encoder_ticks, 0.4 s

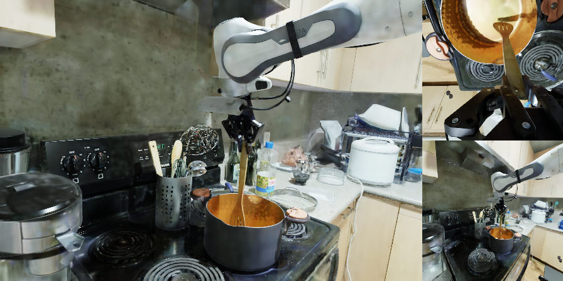R joints 10 5 -13 -98 -19 102 95, 581 -119 295, -3 -32 -95, 100 -9 0, 25. Camera 204 517 440, 61 -77 -17, -77 -63 6
2156,2106,1895,932,1830,3207,3129,25

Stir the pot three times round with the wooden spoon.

2179,2103,1918,940,1886,3188,3150,0
